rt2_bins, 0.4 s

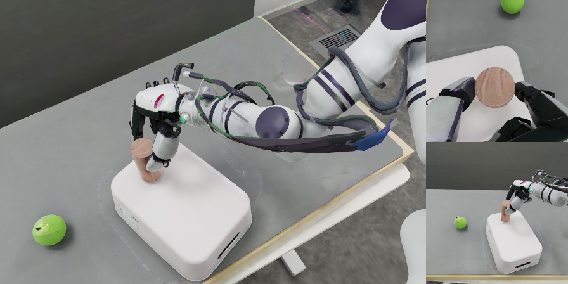R 332 314 177, -18 42 -89, 93 38 -1, 43, tips 30 35 154, 28 104 159, 2 70 89, -17 70 84, -36 71 81. Camera -46 260 753, 54 -11 -84, -22 -98 -1

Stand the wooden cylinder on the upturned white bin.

0 127 127 120 128 128 128 195 128 128 128 128 128 128 128 128 128 128 128 128 128 128 128
